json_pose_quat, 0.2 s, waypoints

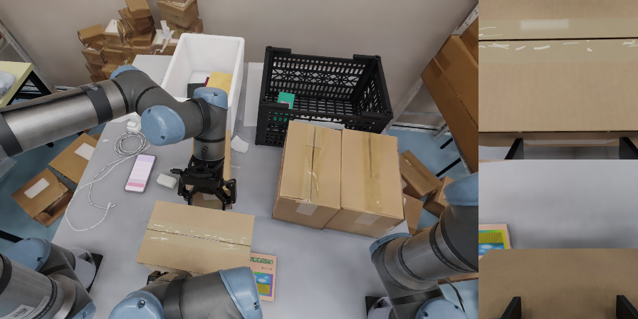R 22 75 219, 30 -1 -95, 1 100 0, 87. L 189 74 220, -56 1 -83, 2 100 0, 88. Camera -42 -47 902, 51 7 -86, 14 -99 0
{"right": {"position": [0.022, 0.075, 0.219], "rotation": [0.152, 0.006, 0.988, -0.003], "gripper": 0.087}, "left": {"position": [0.189, 0.074, 0.220], "rotation": [0.290, -0.009, -0.957, 0.000], "gripper": 0.088}}

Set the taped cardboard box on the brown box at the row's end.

{"right": {"position": [0.033, 0.064, 0.238], "rotation": [0.156, -0.007, 0.988, -0.001]}, "left": {"position": [0.192, 0.068, 0.239], "rotation": [0.295, 0.005, -0.956, 0.004]}}
